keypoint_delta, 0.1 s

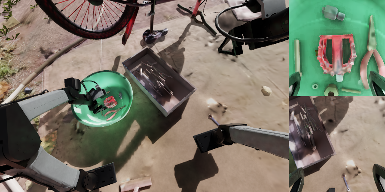R 273 266 278, -15 88 46, 95 0 30, 98. L -315 611 222, 36 91 22, 53 0 -85, 98. Camera 687, -7 92 38, 100 7 0

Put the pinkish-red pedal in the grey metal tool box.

L509521508501499500497503497
